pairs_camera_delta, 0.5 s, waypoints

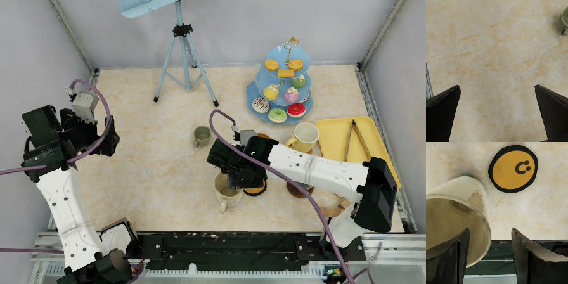R 92 119 863, 7 12 99, 100 -3 -6, 47. L -304 -18 803, 24 -39 89, 96 21 -17, 87. Camera 950, -4 -49 -87

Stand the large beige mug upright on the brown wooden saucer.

R: position x=-4 y=+5 z=+13 rotation rx=+0.5 ry=-1.4 rz=+0.7 grip=-1 | L: position x=+0 y=+0 z=+0 rotation rx=+0.1 ry=+0.2 rz=-0.2 grip=+1
